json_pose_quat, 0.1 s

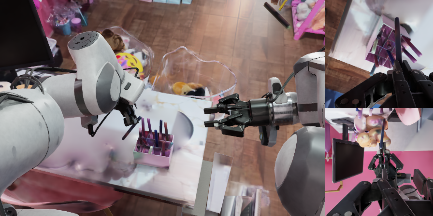R 421 -73 297, -18 95 -25, -98 -18 4, 44. L 404 145 238, 14 -20 -97, 88 48 3, 9. Camera -89 -66 969, 60 15 -79, 24 -97 0
{"right": {"position": [0.421, -0.073, 0.297], "rotation": [0.383, -0.599, 0.516, 0.479], "gripper": 0.044}, "left": {"position": [0.404, 0.145, 0.238], "rotation": [0.115, 0.510, 0.851, -0.051], "gripper": 0.009}}

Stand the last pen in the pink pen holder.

{"right": {"position": [0.396, -0.114, 0.309], "rotation": [0.405, -0.553, 0.602, 0.409], "gripper": 0.045}, "left": {"position": [0.395, 0.119, 0.246], "rotation": [0.175, 0.577, 0.791, -0.102], "gripper": 0.000}}
